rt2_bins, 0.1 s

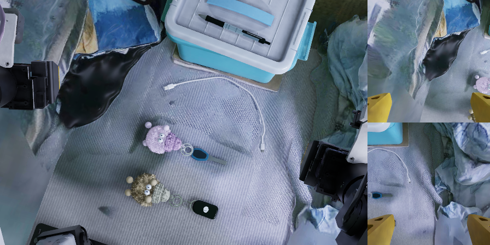R 269 -214 308, 45 0 -89, -1 -100 0, 67. L 255 285 318, 47 13 -87, 25 -97 0, 74. Camera 114 -18 954, 22 7 -97, 30 -96 0

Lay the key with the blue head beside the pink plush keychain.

1 128 128 128 128 128 128 71 128 128 128 128 128 128 54
